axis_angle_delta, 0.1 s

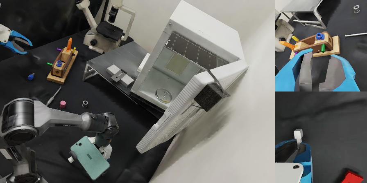R 210 -441 50, 3 -3 -100, 25 97 -3, 7. L 354 174 201, 69 -55 -48, -73 -48 -49, 29. Camera -174 -509 867, 74 13 -66, 47 -80 37

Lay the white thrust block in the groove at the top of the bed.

right position: 0.6 0.3 0.3; rotation: -0.44 -0.81 0.38 1.0; gripper: 0.0
left position: 0.2 1.0 0.0; rotation: -0.06 -0.01 1.00 1.4; gripper: 3.0
